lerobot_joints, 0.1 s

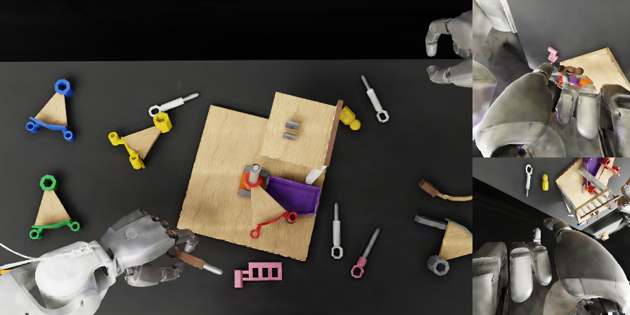R joints 101 -51 -16 70 -81 13 7, 583 -268 250, 1 26 -97, -100 6 0, 18, tips -47 -81 194, -43 -105 193, -26 -77 96, -8 -80 90, 10 -86 79. L joints 51 -72 2 112 -107 -11 5, 272 121 91, -17 -49 -85, 95 -32 -1, 13, tips -44 84 190, -43 106 191, -25 79 99, -6 81 93, 14 87 84. Camera 260 33 1030, 20 0 -98, 2 -100 0
{"right_j1.pos": 101.0, "right_j2.pos": -51.4, "right_j3.pos": -15.8, "right_j4.pos": 70.2, "right_j5.pos": -81.2, "right_j6.pos": 12.9, "right_j7.pos": 7.1, "right_grip.pos": 19, "right_thumb_x.pos": -46.7, "right_thumb_y.pos": -80.6, "right_thumb_z.pos": 194.0, "right_index_x.pos": -42.9, "right_index_y.pos": -104.8, "right_index_z.pos": 193.4, "right_middle_x.pos": -26.4, "right_middle_y.pos": -77.1, "right_middle_z.pos": 95.7, "right_ring_x.pos": -8.3, "right_ring_y.pos": -80.1, "right_ring_z.pos": 90.2, "right_little_x.pos": 9.9, "right_little_y.pos": -86.2, "right_little_z.pos": 79.1, "left_j1.pos": 50.9, "left_j2.pos": -72.3, "left_j3.pos": 2.2, "left_j4.pos": 112.2, "left_j5.pos": -106.6, "left_j6.pos": -10.7, "left_j7.pos": 4.9, "left_grip.pos": 14, "left_thumb_x.pos": -43.6, "left_thumb_y.pos": 84.2, "left_thumb_z.pos": 190.4, "left_index_x.pos": -42.9, "left_index_y.pos": 105.5, "left_index_z.pos": 191.0, "left_middle_x.pos": -24.8, "left_middle_y.pos": 79.4, "left_middle_z.pos": 98.6, "left_ring_x.pos": -5.6, "left_ring_y.pos": 81.1, "left_ring_z.pos": 93.1, "left_little_x.pos": 13.8, "left_little_y.pos": 86.8, "left_little_z.pos": 83.6}

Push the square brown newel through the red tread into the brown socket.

{"right_j1.pos": 101.0, "right_j2.pos": -51.4, "right_j3.pos": -15.8, "right_j4.pos": 70.2, "right_j5.pos": -81.2, "right_j6.pos": 12.9, "right_j7.pos": 7.1, "right_grip.pos": 21, "right_thumb_x.pos": -46.4, "right_thumb_y.pos": -81.3, "right_thumb_z.pos": 193.7, "right_index_x.pos": -42.9, "right_index_y.pos": -104.7, "right_index_z.pos": 193.3, "right_middle_x.pos": -26.4, "right_middle_y.pos": -77.1, "right_middle_z.pos": 95.7, "right_ring_x.pos": -8.3, "right_ring_y.pos": -80.1, "right_ring_z.pos": 90.2, "right_little_x.pos": 9.9, "right_little_y.pos": -86.3, "right_little_z.pos": 79.0, "left_j1.pos": 51.1, "left_j2.pos": -71.9, "left_j3.pos": 2.3, "left_j4.pos": 112.4, "left_j5.pos": -102.7, "left_j6.pos": -11.9, "left_j7.pos": 5.8, "left_grip.pos": 0, "left_thumb_x.pos": -43.6, "left_thumb_y.pos": 84.2, "left_thumb_z.pos": 190.4, "left_index_x.pos": -42.9, "left_index_y.pos": 105.5, "left_index_z.pos": 191.0, "left_middle_x.pos": -24.8, "left_middle_y.pos": 79.4, "left_middle_z.pos": 98.6, "left_ring_x.pos": -5.6, "left_ring_y.pos": 81.1, "left_ring_z.pos": 93.1, "left_little_x.pos": 13.8, "left_little_y.pos": 86.8, "left_little_z.pos": 83.6}
